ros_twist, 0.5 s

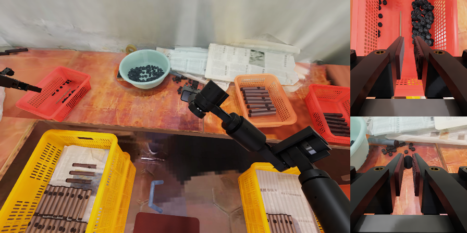R 728 -82 138, 80 3 -60, -11 -97 -20, 12. L 621 655 171, 45 -13 -88, -28 -96 0, 14. Camera 167 -51 751, 53 4 -85, 9 -100 0

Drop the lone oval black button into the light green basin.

right_twist: {linear: {x: 0.106, y: 0.258, z: 0.019}, angular: {x: -0.21, y: -0.52, z: 0.96}}
right_gripper: {position: 0.008}
left_twist: {linear: {x: -0.052, y: -0.010, z: 0.016}, angular: {x: 0.00, y: 0.00, z: 0.00}}
left_gripper: {position: 0.015}
